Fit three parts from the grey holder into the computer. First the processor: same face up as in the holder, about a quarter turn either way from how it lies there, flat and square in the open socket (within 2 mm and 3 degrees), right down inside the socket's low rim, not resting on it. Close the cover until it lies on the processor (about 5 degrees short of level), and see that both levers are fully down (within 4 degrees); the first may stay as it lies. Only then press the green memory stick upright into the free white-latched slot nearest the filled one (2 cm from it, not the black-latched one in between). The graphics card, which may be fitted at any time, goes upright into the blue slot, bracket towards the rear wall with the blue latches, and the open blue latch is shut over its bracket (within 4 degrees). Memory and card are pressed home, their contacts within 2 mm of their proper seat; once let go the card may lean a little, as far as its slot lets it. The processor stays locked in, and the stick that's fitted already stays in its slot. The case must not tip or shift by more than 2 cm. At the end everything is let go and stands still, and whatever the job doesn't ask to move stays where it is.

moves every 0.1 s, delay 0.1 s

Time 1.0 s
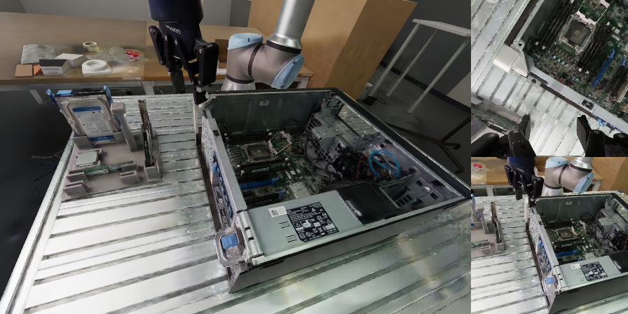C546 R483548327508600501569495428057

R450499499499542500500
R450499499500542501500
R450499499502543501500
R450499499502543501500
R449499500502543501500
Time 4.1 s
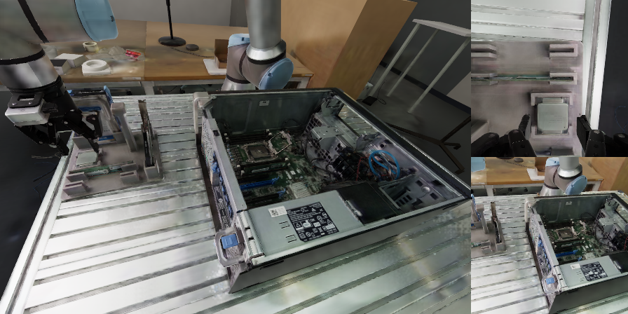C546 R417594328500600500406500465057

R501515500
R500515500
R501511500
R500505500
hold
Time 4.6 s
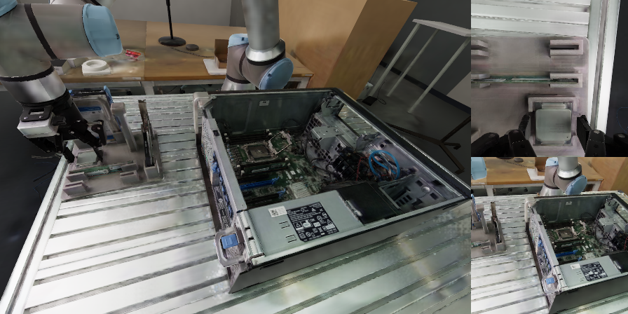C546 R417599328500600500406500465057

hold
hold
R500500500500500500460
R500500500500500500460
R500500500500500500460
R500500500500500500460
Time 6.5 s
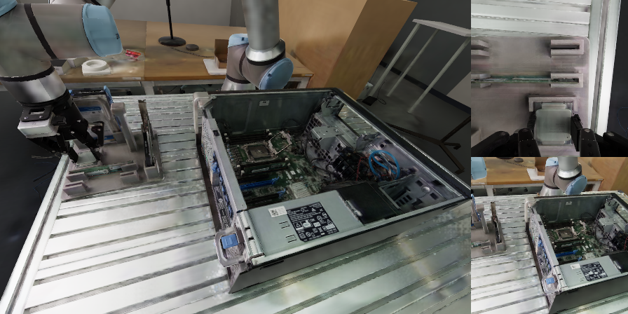C546 R417598328500600501406501465042

R500452499
R499435499
R499426499
R501418499499490500490
R503419500498481500490
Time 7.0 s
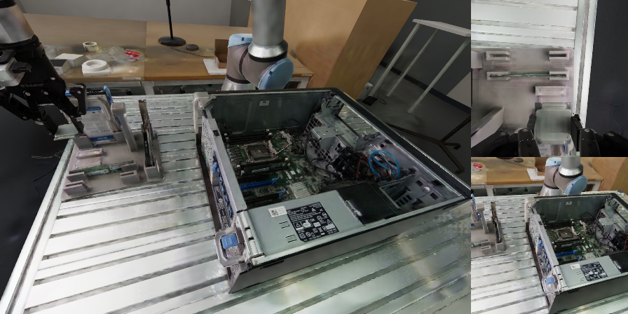C546 R417573328500600501407501464042

R527436503498472500490
R549454508498471500490
R572479511498471500490
R576491512498473499490
R580499512498474499490
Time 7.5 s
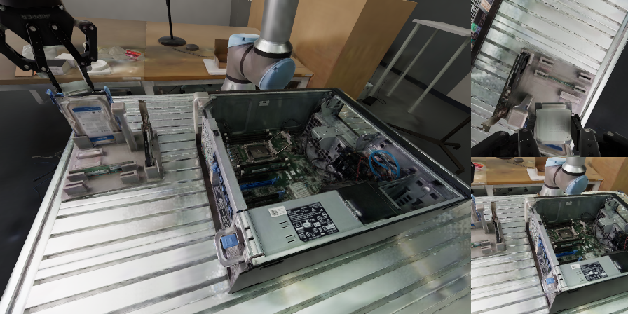C546 R435551331501600498429500430042

R580499512498474500490
R580499512498475500490
R580499512498475500490
R580498512498475499490
R580499512498474500490
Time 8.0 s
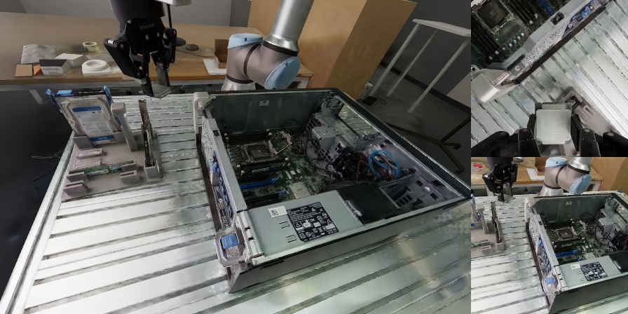C546 R471551337503600497462498408042

R580499512499474500490
R580500513499475500490
R580499513499475499490
R580500513498475499490
R575508512498473499490
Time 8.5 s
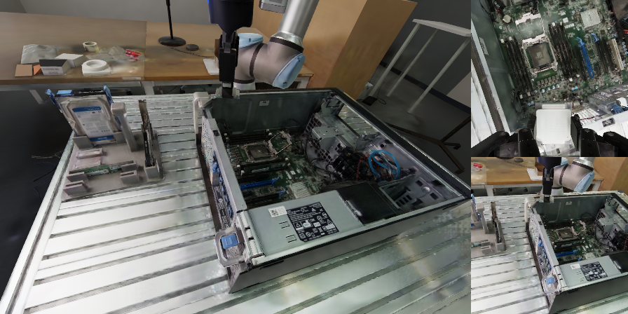C546 R507550342505600496501496400042

R571516512498473500490
R550537508499482500490
R533551505499493500490
R512564502
R506565501
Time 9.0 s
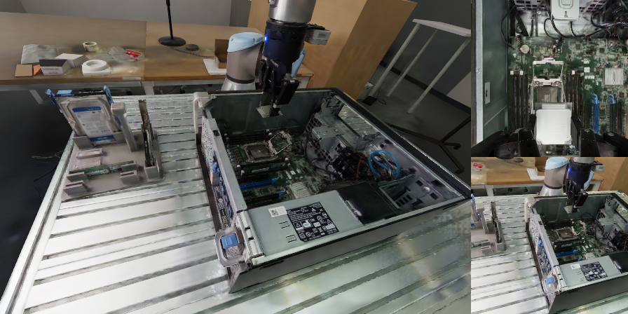C546 R531565346507600496528494404042

R500558501
R500550501
R500534500
R501526500
R501519500
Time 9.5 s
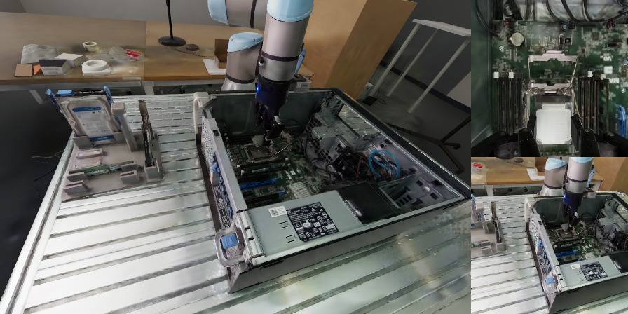C546 R531587346507600496528494404042

R501519500
R501512500
R501505500
hold
hold
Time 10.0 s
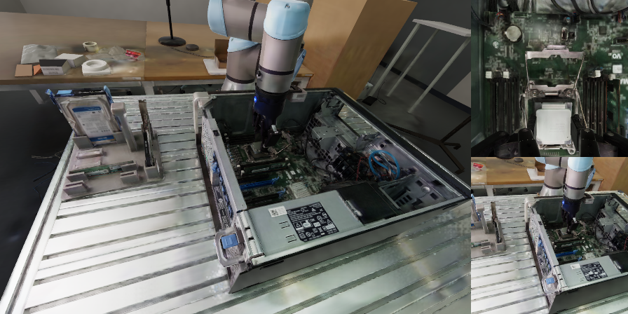C546 R531593346507600496528494404042

R501504500
R501508500
R501508500
R500506500
R500504500
R500504500
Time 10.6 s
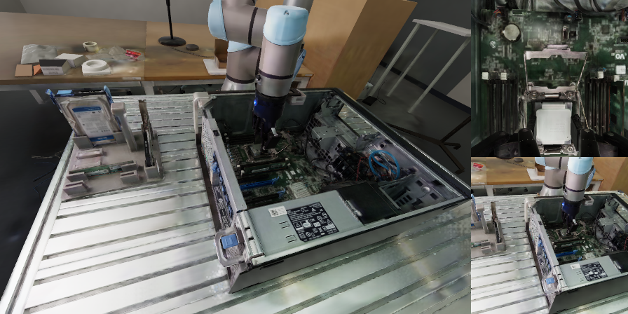C546 R532595346507600496528494404042

R500502500
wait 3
R499501501
hold
R498500501
hold
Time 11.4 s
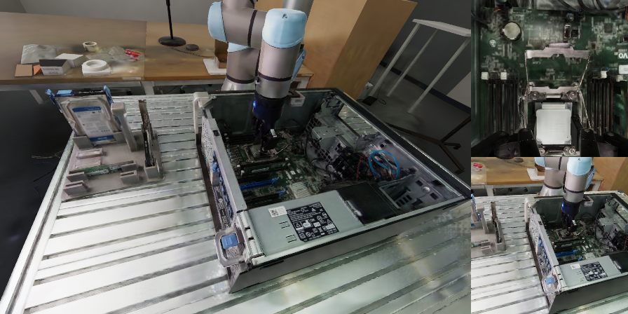C546 R531596346507600496528494404042

hold
hold
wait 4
R499500501501500500514
hold
hold
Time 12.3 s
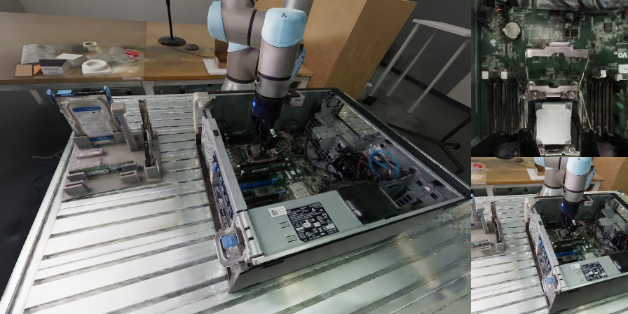C546 R531596346507600496528494404044

R500501499500500500496
R501499497499500500488
R501499497499500500489
hold
hold
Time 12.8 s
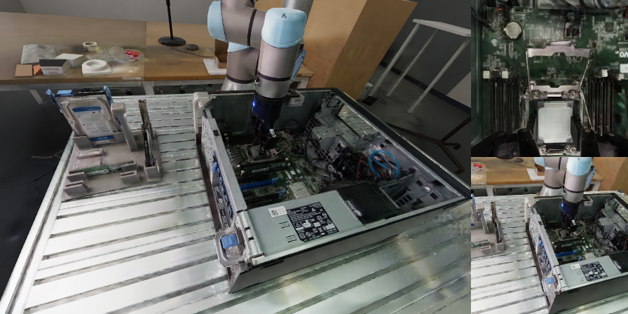C546 R531596347507600497528495404043

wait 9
R500497500
R500493500
R500487500
R500483500
R500478500
R500475500
R500483500
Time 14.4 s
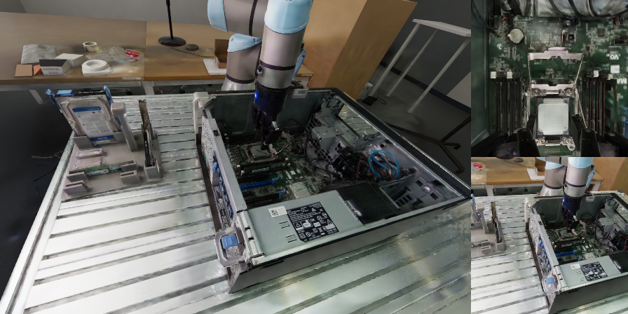C546 R531589346507600497528495404043

R500492500
hold
hold
R508493502501500502460
R515485504502499504460
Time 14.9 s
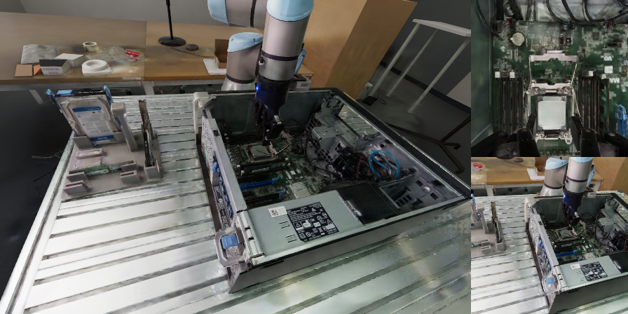C546 R531586346507600497528495404043

R529481508502499505460
R536482510502500505473
R545490513502500503488
R547495514
R542505514
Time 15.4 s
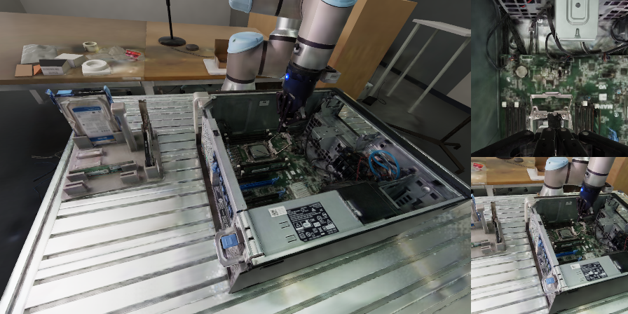C546 R546579350500600500529500404000

R535508511
R519516506
R508520503
R500516501
R500507500
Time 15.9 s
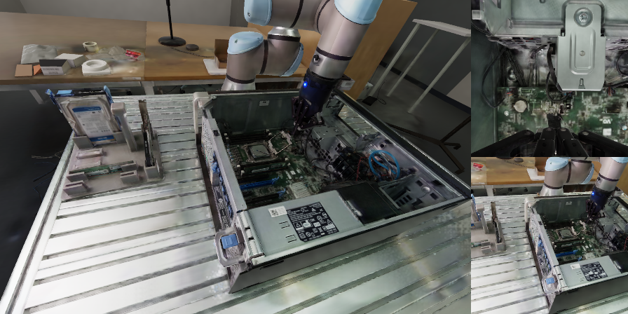C546 R557585354500600500529500404000

hold
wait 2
R491496498
R482492495
R474489492
R474489492
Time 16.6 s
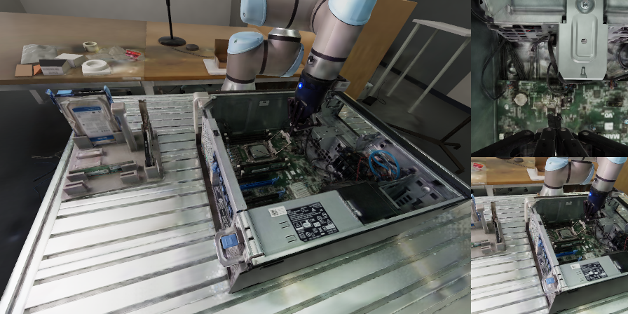C546 R553584353500600500529500404000

R473491492
R473493492
R473499491
R473504491
R474510492
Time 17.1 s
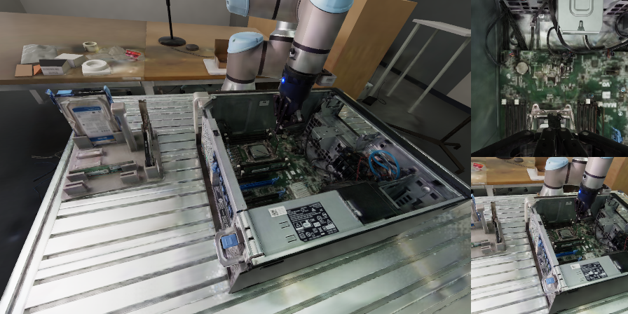C546 R541581349500600500529500404000

R475514493
R479518494
R481521495
R487521497
R490520498
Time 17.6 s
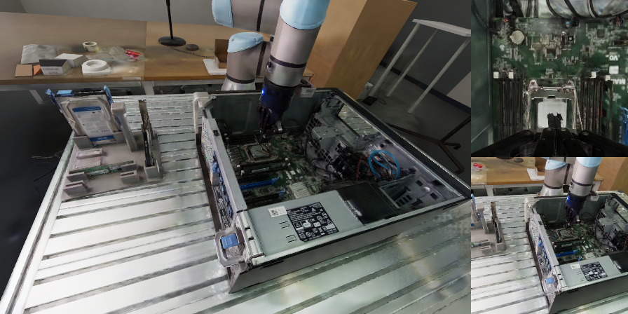C546 R530589346500600500529500404000

R495514499
R497510500
R499507500
R499507500
R499505500
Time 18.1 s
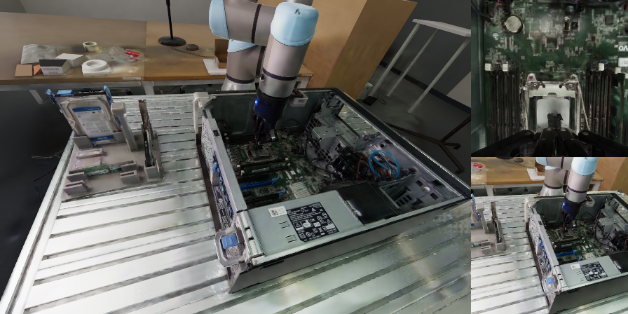C546 R529594345500600500529500404000

R499502501
hold
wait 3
R501486500
R503472500
R511463490
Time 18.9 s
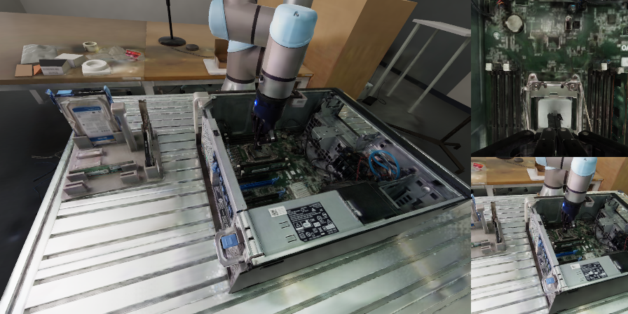C546 R529592346500600501529500404000

R518466482
R520482474
R517496473
R503512480
R491515488
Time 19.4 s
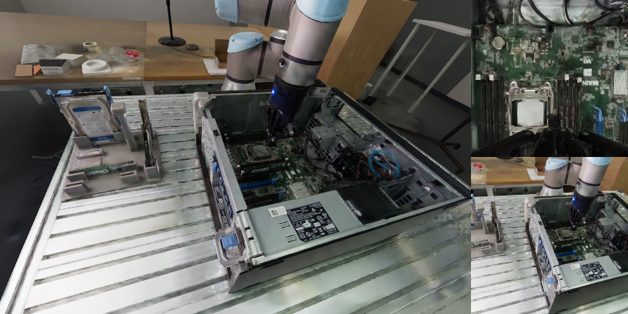C546 R536583337500600500529500404000

R484521495
R487523496
R492520498
R495516499
R498511500
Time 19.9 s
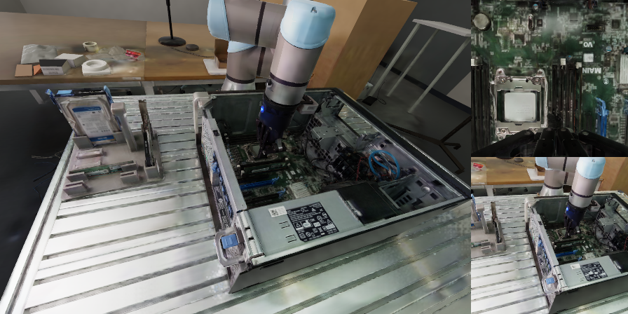C546 R531592334500600500529500404000

R499510499
R500505500
R500503500
hold
hold
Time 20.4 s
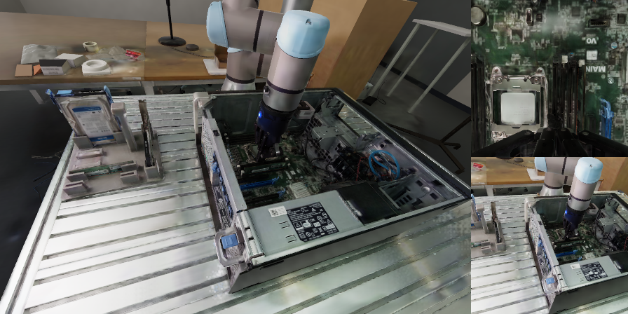C546 R530595334500600500529500404000

hold
hold
hold
R500487500500500500524
R500474500500500500524
R500451499499500500523
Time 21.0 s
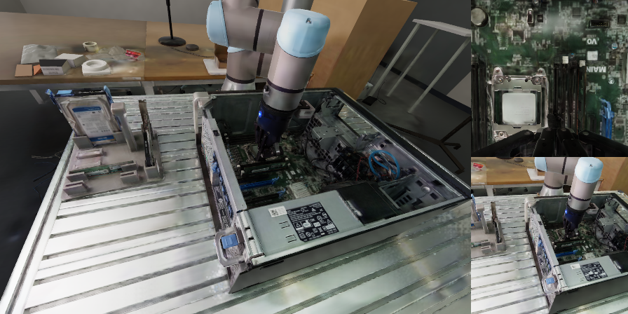C546 R530591334500600501529500404013

R500440499499500500511
R499427499
R499425499
R483429497
R468436494
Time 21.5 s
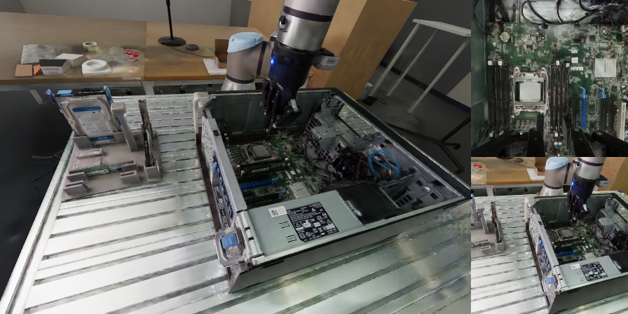C546 R530564334500600500529500404024

R445460491500499500500
R434479489
R425496489
R424498488500499500500
R424500488500498500500
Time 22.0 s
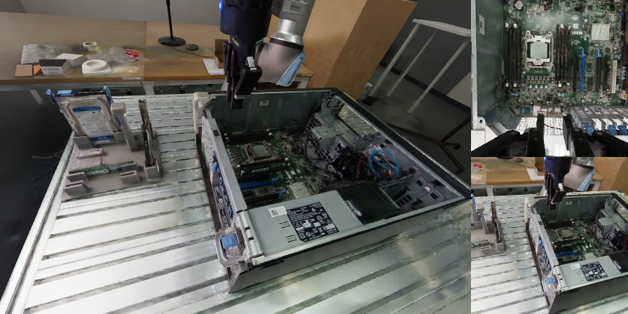C546 R503550330500600500530500405024

R423500488
R424499488500498500500
R423499488
R424499488
R424500488500499500500
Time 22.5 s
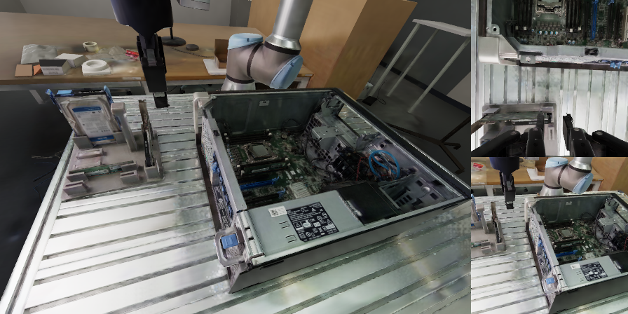C546 R465551324500600500532500405024

R424501488500498500500
R424502488
R437516490
R450530492500499500500
R474547496
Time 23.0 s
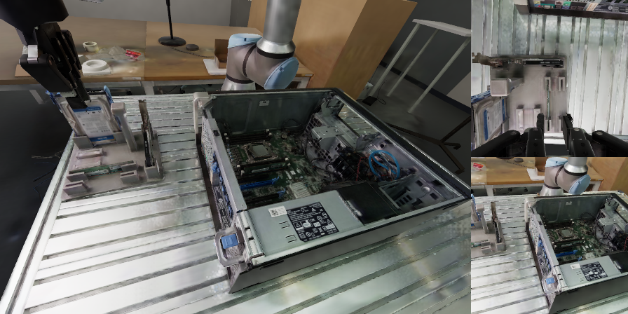C546 R437554320500600500534500406024

R487553498
R499556500
R500555500
R501546501
R500538500
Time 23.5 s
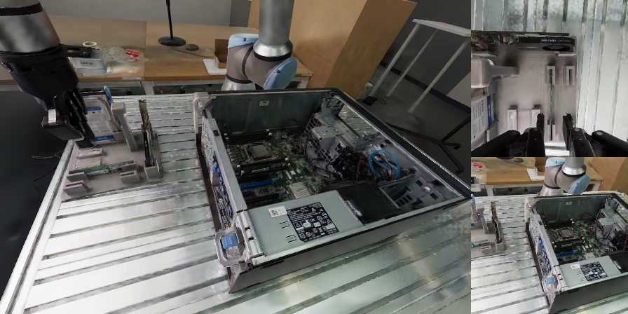C546 R432577319500600500535500406024

R500520500
R500509500
hold
hold
R500512501
R500525501
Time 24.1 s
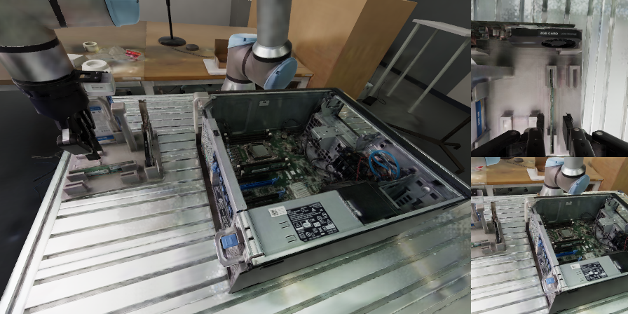C546 R432585319500600500535500406024

R500531501
R500526500
R500521500
R500520500
R500513500
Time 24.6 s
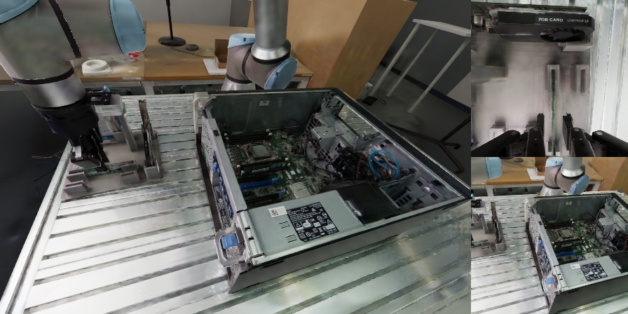C546 R432596319500600500535500406024

R500506500
hold
hold
R500500500500500500476
R500500500500500500476
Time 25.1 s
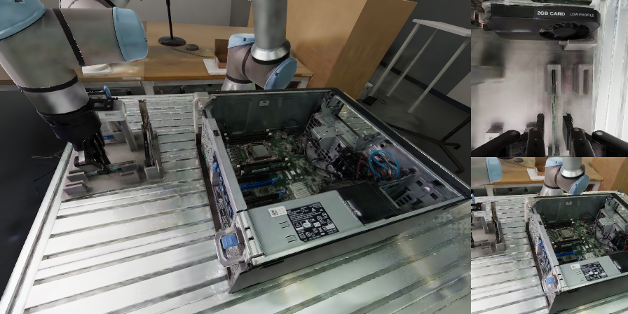C546 R432598319500600500535500406023

R500500500500500500477
R500500500500500500492
hold
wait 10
R500492500
R500483500
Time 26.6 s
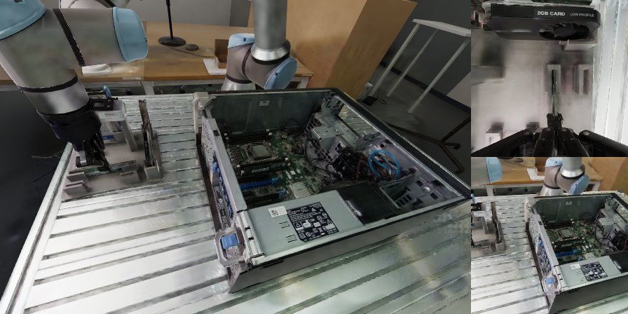C546 R432598319501600500535500406001

R500474500
R499472500
R499462500
R499452499
R500434499
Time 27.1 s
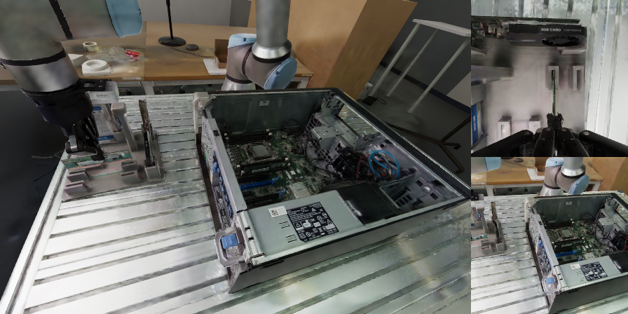C546 R432586320501600500535500406001

R500426499
R502419500499501501498
R504421500
R529438503499502501498
R551456505
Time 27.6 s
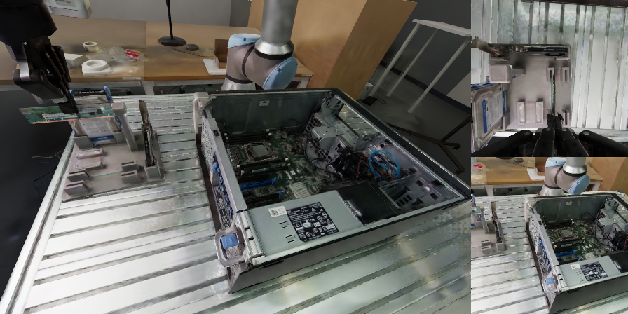C546 R433553320500600500534500406001

R573480508500501501498
R575490509500501501498
R579499510
R578498509499502501498
R578499509
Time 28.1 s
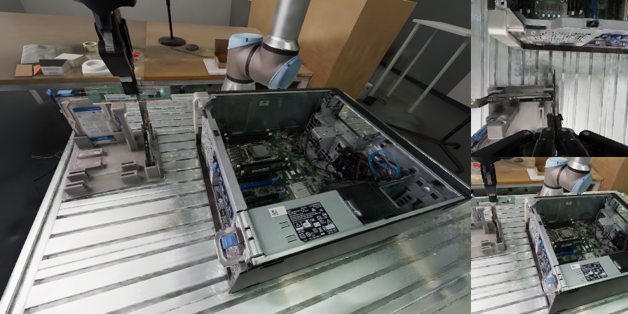C546 R464546324499600500532500405001

R578499510
R578499510500501501498
R579499510
R579499510500502501498
R579499510
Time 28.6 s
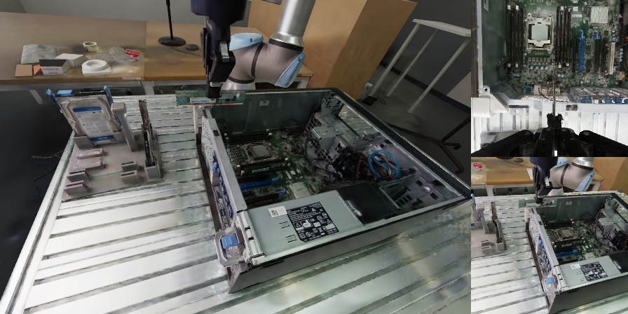C546 R503545328498600500530500405001

R575508510499502501498
R572517510
R553537508
R536550505
R515562502
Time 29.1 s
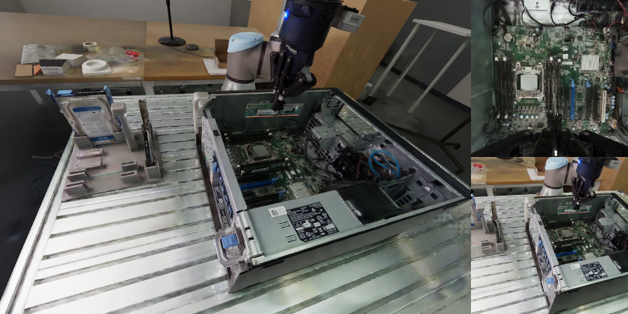C546 R531557332497600499528500404001

R507563501
R501556500
R500548501
R500533500
R500525500
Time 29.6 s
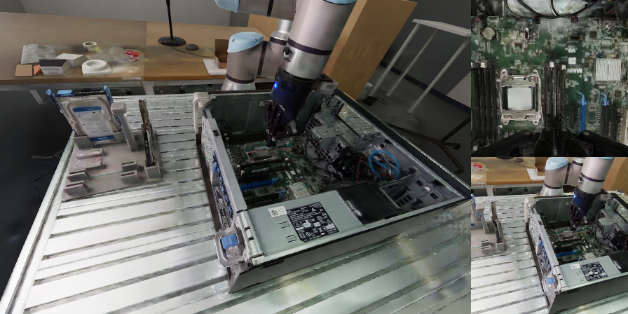C546 R533580332497600499528500404001

R500518500
R500518500
R500511500
R500505500
hold
